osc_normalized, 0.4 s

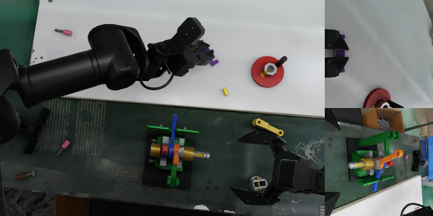R 230 -155 114, 7 70 -71, 99 -10 0, 108. L 542 -85 29, 44 -53 -73, -77 -64 0, 13. Camera 203 9 893, 18 2 -98, 9 -100 0

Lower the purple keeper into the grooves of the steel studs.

[0.000, 0.000, 0.000, 0.000, 0.000, 0.000, -1.00, -0.001, 0.005, 0.127, 0.001, 0.003, 0.003, 1.00]
